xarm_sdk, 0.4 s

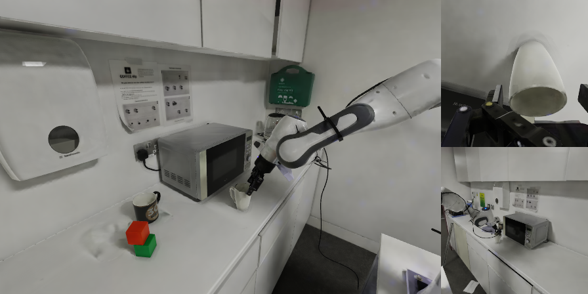R 645 101 103, 39 20 -90, -46 89 0, 87. Camera 301 697 549, 60 -72 -36, -77 -64 0
arm.set_servo_cartesian([644.8, 100.9, 102.6, -179.7, 26.0, -152.2])
arm.set_gripper_position(843)

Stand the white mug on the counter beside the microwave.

arm.set_servo_cartesian([656.6, 106.8, 83.2, -179.8, 26.2, -152.1])
arm.set_gripper_position(850)
